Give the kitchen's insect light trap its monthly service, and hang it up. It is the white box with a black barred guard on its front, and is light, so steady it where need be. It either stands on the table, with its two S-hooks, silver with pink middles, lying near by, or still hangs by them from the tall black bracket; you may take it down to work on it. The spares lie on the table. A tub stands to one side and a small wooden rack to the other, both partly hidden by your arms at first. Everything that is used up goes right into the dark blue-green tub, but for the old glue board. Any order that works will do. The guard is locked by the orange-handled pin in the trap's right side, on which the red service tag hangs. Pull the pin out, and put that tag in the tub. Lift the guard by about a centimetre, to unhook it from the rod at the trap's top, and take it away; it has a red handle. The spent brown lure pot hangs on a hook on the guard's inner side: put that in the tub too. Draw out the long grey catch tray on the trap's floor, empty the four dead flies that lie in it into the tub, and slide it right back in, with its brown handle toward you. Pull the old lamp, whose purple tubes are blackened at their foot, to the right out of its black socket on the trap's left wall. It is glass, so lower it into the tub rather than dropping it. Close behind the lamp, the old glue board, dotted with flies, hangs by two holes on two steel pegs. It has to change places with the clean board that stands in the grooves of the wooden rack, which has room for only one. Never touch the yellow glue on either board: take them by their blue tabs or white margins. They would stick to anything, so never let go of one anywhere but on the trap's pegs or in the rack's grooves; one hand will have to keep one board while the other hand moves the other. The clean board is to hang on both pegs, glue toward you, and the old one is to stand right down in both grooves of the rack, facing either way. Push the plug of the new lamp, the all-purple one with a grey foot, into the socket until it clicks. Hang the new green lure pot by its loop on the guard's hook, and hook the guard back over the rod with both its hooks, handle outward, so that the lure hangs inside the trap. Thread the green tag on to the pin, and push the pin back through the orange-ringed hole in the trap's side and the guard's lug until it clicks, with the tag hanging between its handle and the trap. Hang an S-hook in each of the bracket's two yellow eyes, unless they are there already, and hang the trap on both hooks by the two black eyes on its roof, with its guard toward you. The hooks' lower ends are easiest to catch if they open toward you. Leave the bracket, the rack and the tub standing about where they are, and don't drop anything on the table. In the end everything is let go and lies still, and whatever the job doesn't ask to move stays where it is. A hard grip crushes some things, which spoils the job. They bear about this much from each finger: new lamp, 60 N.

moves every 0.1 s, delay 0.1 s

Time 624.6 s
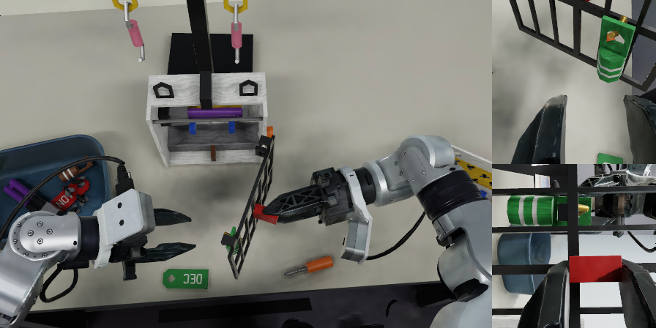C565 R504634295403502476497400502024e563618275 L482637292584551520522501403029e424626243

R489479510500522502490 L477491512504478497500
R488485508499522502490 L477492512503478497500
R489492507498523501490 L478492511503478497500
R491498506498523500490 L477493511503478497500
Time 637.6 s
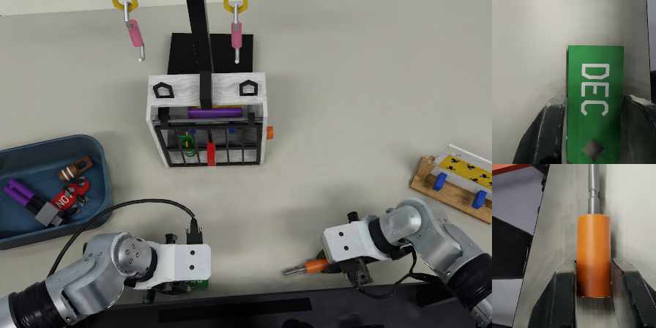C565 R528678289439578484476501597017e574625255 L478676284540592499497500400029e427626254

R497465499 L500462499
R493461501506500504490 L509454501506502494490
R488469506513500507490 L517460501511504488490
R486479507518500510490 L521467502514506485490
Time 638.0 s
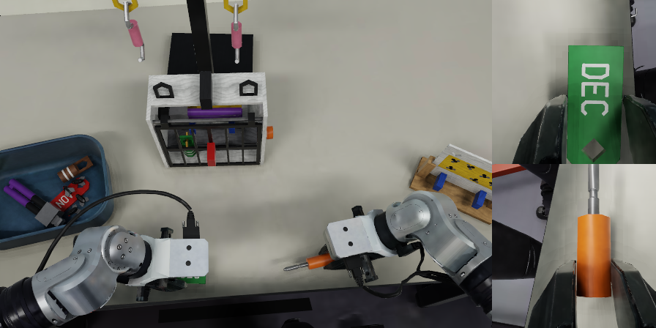C565 R527669289438578488477498597017e576621254 L478666284541591501497503400029e426622254

R486483509521500510490 L523468506517507484490
R488486509521500510490 L523470506517507484490
R488487510522500509490 L523471506517507483490
R490487510521500509490 L522470506517507483490
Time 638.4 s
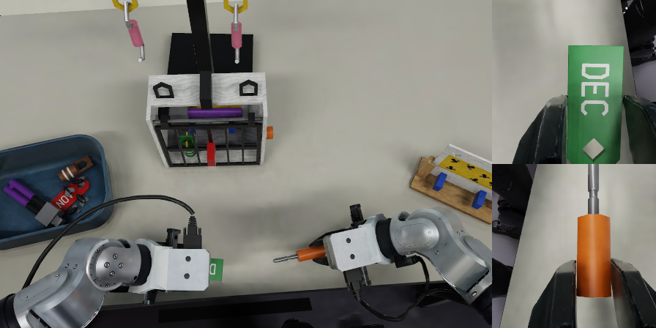C565 R523664291429570506481474595017e578620249 L485657284557581513491521403029e424622250

R490487509521500509490 L522470506518507484490
R490487508521500510490e499510487 L522470506518506484490
R489487507521500510490e497513487 L522471505518506484490
R489486507521499511490 L521471505518506484490
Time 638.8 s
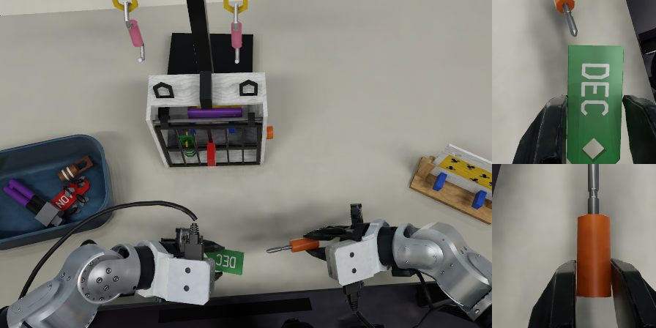C565 R520661294422559523488450586017e578622245 L493648285572566521490540409029e424624246

R491487508521499510490 L521470505518507484490
R491487506520499511490 L520471504518507484490
R491487505519499511490 L519472504517506485490
R492487505519498512490 L519473504517506485490
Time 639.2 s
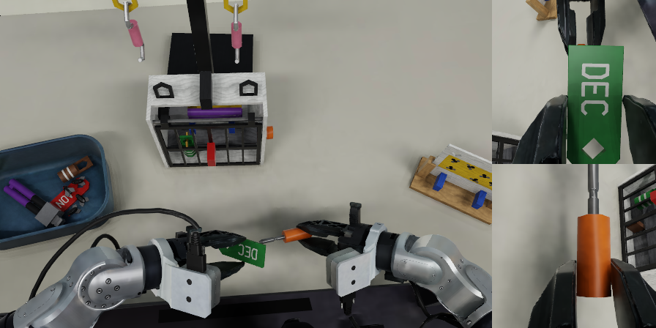C565 R517656297416541535496430571017e577627242 L500639286585546526492559420029e426628246

R492487505519498512490 L520473504517506485490
R493487505518497512490 L520474502516506485490
R494486505518497512490 L519475502515506485490
R496490502512497508490 L512484501510504490490
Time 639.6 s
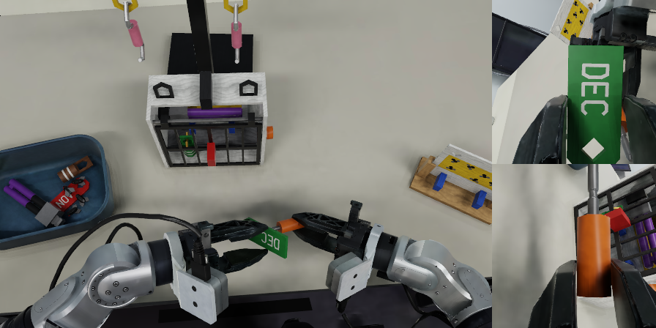C565 R515652300411520542506416554017e574632242 L507630287593524527500575434029e429633247

R496491502511497509490 L505492500505502495490
R495487504514496511490 L501497500
R495486505515496513490 L501497500
R497488503513495512490 L501498500
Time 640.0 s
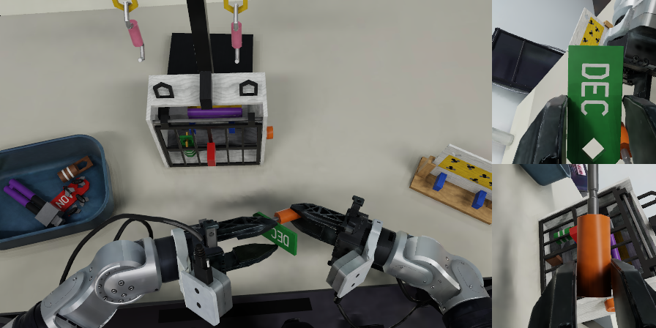C565 R514647302409502541516410540017e570636245 L509627287595517526502579438029e431635248

R497490502510496510490 L501497499
R498491501508496508490 L501498500
R498492501507496507490 L501498500
R497491502507496507490 Le498496502
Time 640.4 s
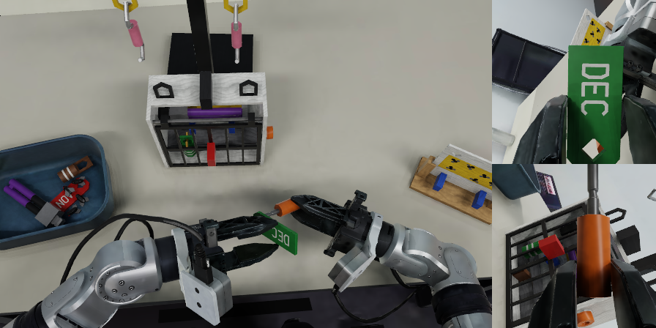C565 R514644304408487537525407529017e566639250 L509627287595517526503579439029e431635249

R497492502506496508490 Le497496501
R497494500505496506490
R497497499502497504490
R497498498
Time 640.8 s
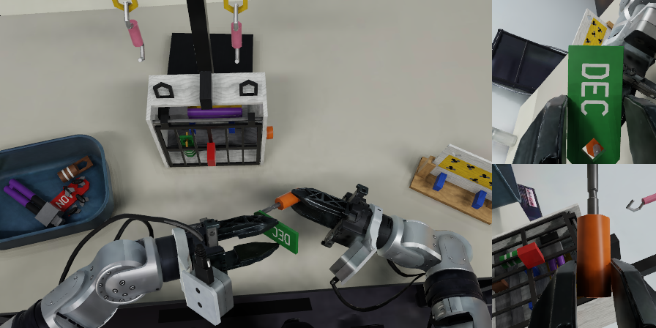C565 R514642306408479534530408523017e563640254 L509627287595516526503580439029e430634249

R496497498
R496497498
R496497498
R497497498
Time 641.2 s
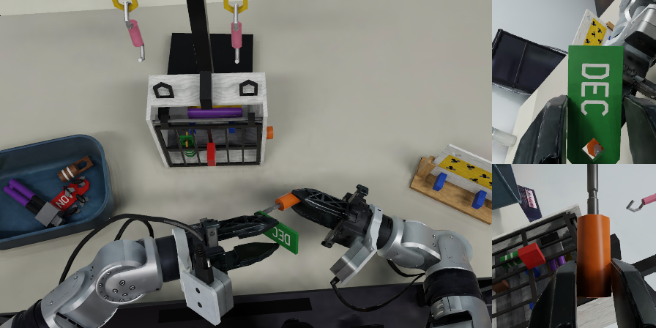C565 R514642305408478533531408523017e563640255 L509627287595516526503579439029e430634249

R498499499
R498499499
hold
hold
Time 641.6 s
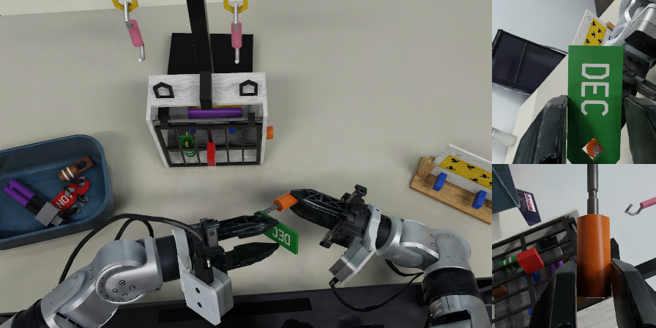C565 R514641305408477532531408524017e563640255 L509627287595516526503579439029e430634249

hold
hold
L492506503499500501490
L485513506498501503490
L487510506
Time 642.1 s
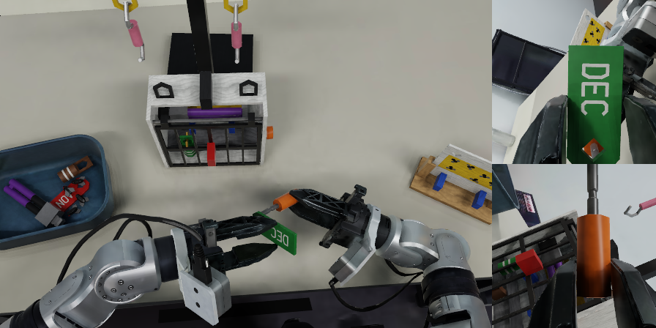C565 R513641305408477532532408523017e563640255 L508628288595518525502579438029e430634249

L494503503
L501501503
L504503505
L507505507
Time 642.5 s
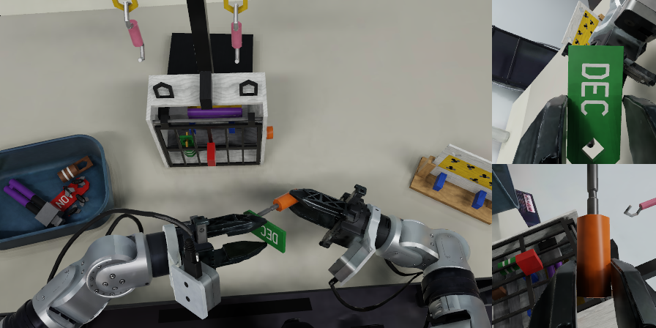C565 R513641305408477532532408523017e563640255 L506630289595519524501578438029e429633248

L508507507
L509508507
L509508507
R499499498 L508507506
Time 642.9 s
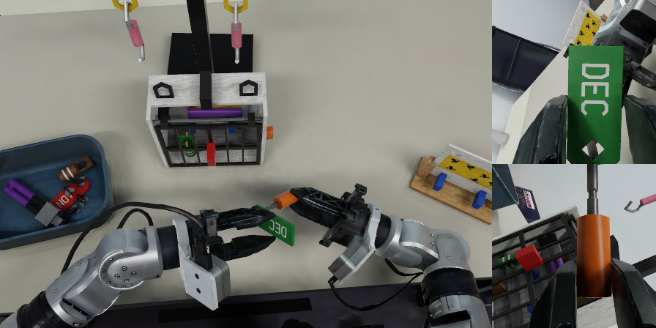C565 R514641306409477534532408523017e563640255 L509631291595518524501578437029e432635251

R499499497 L507506506
R499499498 L506506506
R499499498 L506506507
L506507507
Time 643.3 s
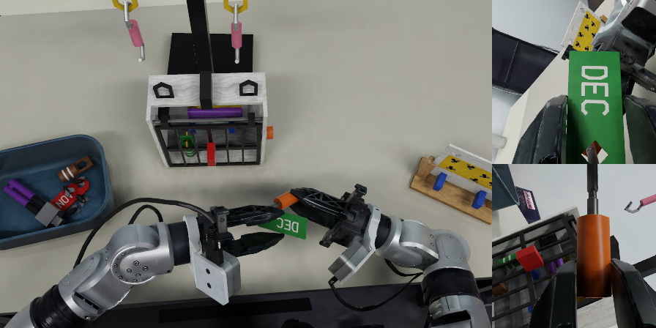C565 R514641306409477533531408524017e563640255 L512632292596518523501578437029e434636253

L506507507
R500499498 L503506506
L500505505
L498504505
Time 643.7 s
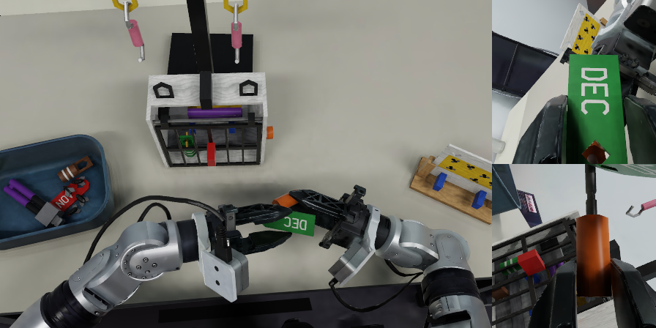C565 R513641305408477532531408524017e563640255 L514633292596517522500578437029e435637254

R501500502 L498503505
R501500502 L498503505
R501500502 L498503505
R501499502 L498503505
L499502504
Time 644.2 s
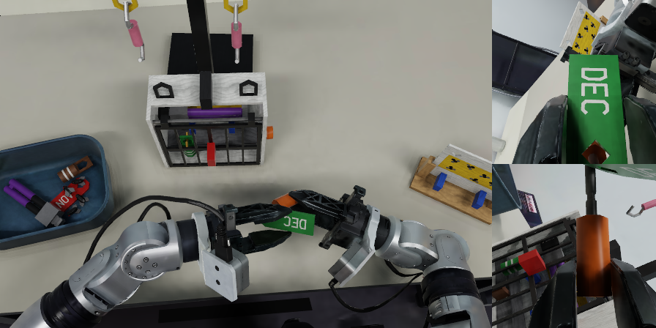C565 R513641305408477532531408524017e562640255 L514633293596518523500578438029e436637254

L499502503
L499501502
hold
hold
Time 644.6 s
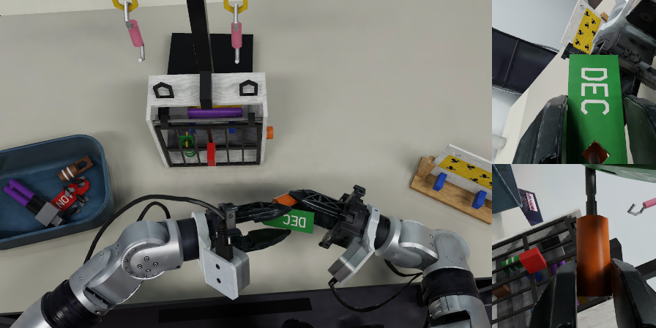C565 R513642305408478532531408524017e562640255 L514633294595518524501578438029e436637254

hold
hold
L493497495
L488495491
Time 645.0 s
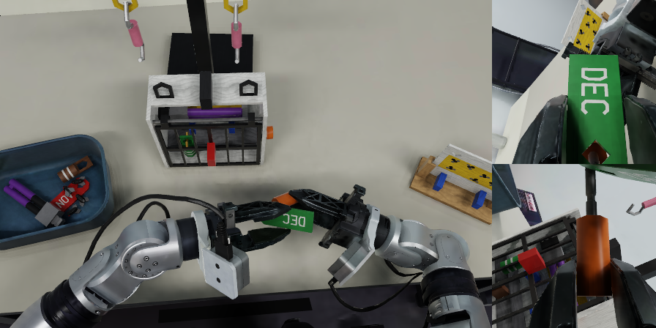C565 R513641305408477532531408524017e562640255 L513633294595518524501578438029e435637254

L488493490
R500502499 L492490489500506494490
R500504500 L494488488500511490490
R500505501 L496489489501511490490
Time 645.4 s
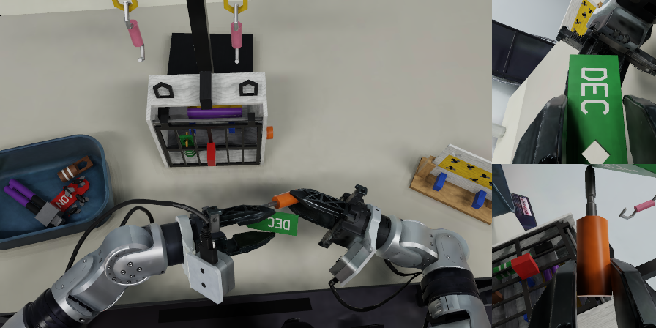C565 R513640305409474531534409523017e562640255 L508634293595520525500578437029e432636251

R500505501500501497490 L497489489501514488490
R500504501 L497489489501517486490
R500503500 L497489490501520483490
R501503500 L497490489501520482490
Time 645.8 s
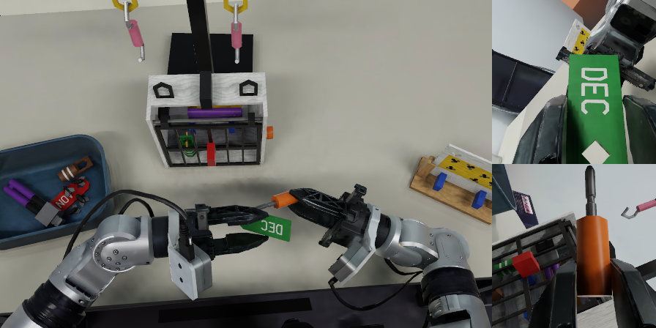C565 R513640305408476532532408523017e562640255 L506633291599509510499578437029e434637252

R500502500 L496490489501520482490
L494490489501520482490
L496491492501513487490
L497493494501506492490
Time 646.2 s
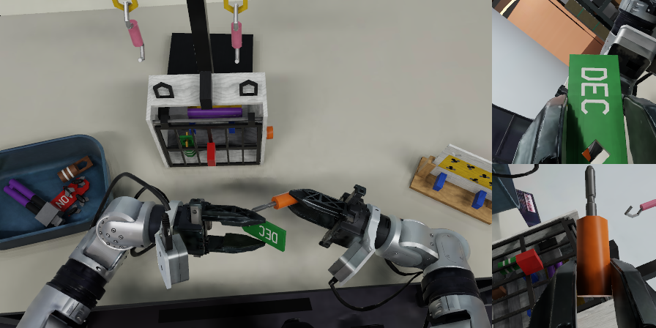C565 R513641305408477532531408523017e562640255 L505632289599493489499578437029e440639258

L499493495501503496490
L500493495501503496490
L501493496501502496490
L501492496502502496490
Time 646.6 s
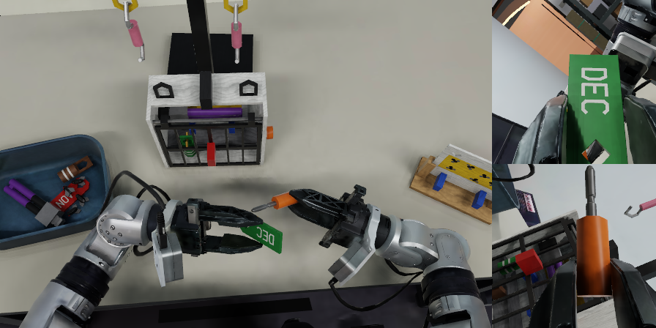C565 R513641305408477532531408523017e562640255 L504632289599490486499577437029e441639259

L501494497501502497490
L501495497
L501498498
hold
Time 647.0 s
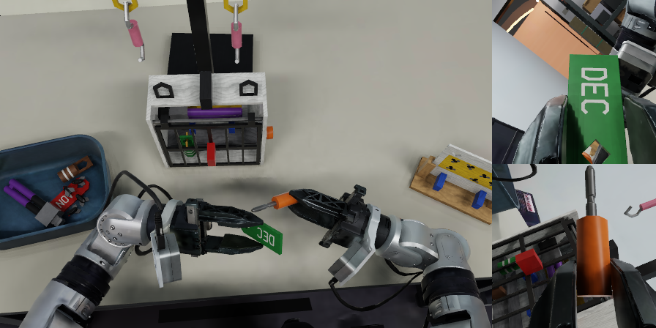C565 R513641305408477532531408523017e562640255 L504630288598488485500578437029e441639259

hold
hold
L498500502500503498490
L497501505499507497490
L496501506499506497490
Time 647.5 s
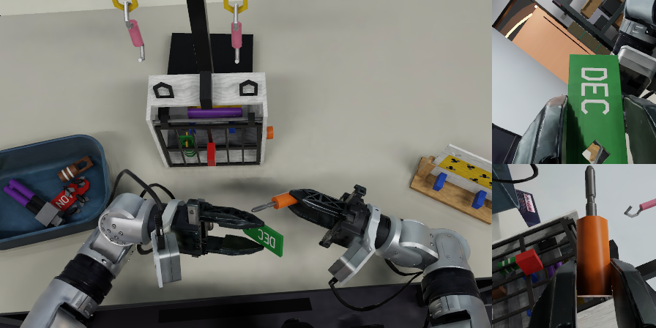C565 R513641305408477532531408523017e562640255 L504630288597487481499579438029e442639260

L495502507498505497490
L495503506498507497490
L496502506498506497490
L497502505498502499490
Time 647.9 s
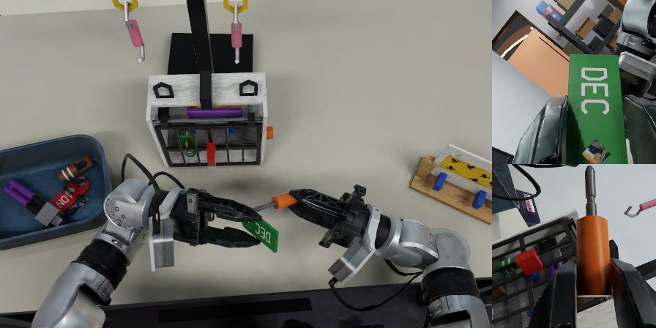C565 R513641305408477532531408523017e562640255 L503630289594482473497578437029e446638265

L498502503
L499502501
hold
hold
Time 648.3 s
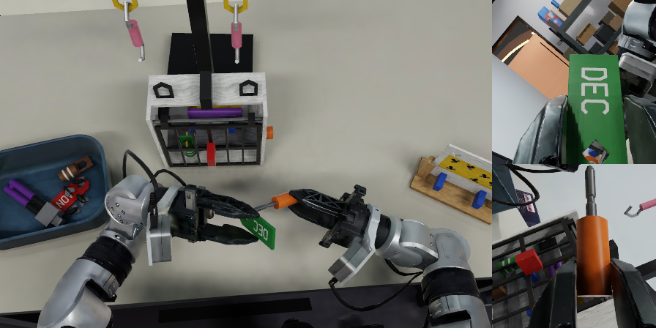C565 R513641305408477532531408523017e562640255 L503630290594481472497577437029e448638266

hold
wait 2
L502501503498498499490
L503501505496497498490
L503501504497497498490
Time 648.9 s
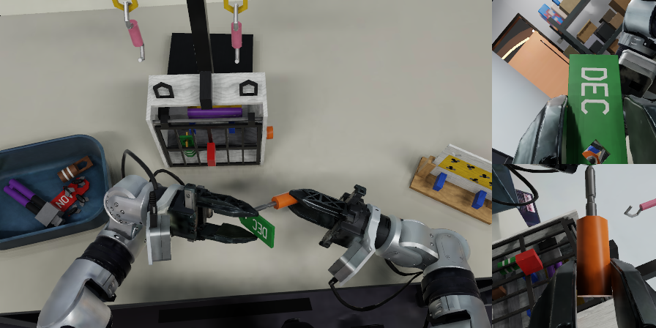C565 R513641305408477532531408523017e562640255 L503630291594480474498576435029e448638266

L502502501
L504502501498499499490
L507503502498499499490
L508503503497498499490
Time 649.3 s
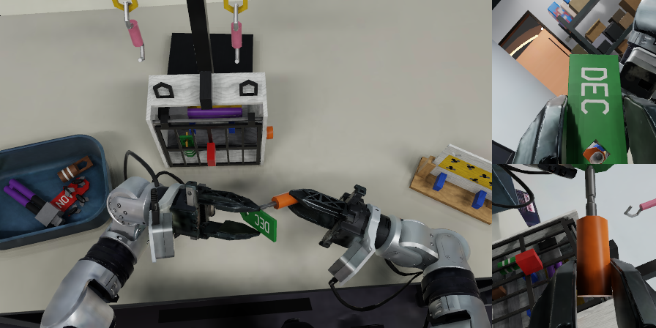C565 R513641305408477532531408523017e562640255 L504630292594477476501574433029e449639266

L508504504497497499490
L510504504497497499490
L511505504497498499490
L510504504498498499490
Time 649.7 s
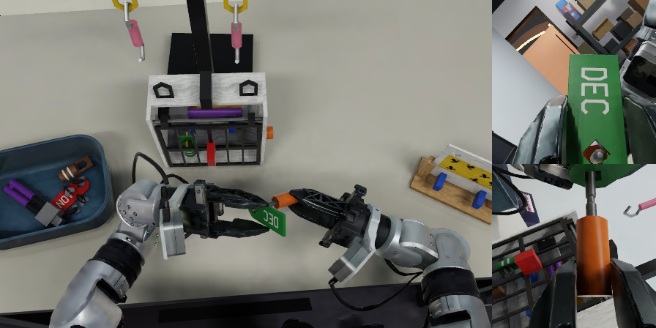C565 R513641305408477532531408523017e562640255 L507631294595475480504571430029e451640266

L508504503
L508503503499498499490
L508502503
L508502503499499499490
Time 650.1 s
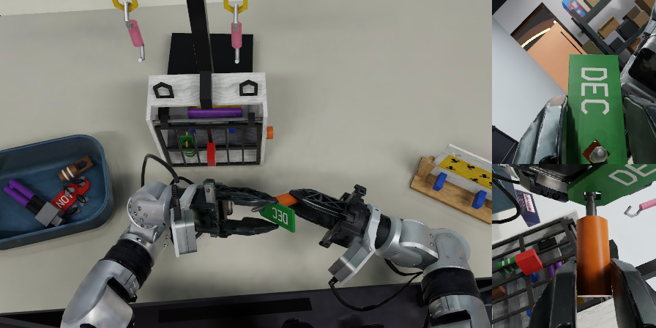C565 R513641305408477532531408523017e562640255 L509633295595473483507569428029e454641266

L507502502
L504501501
L502501500
hold
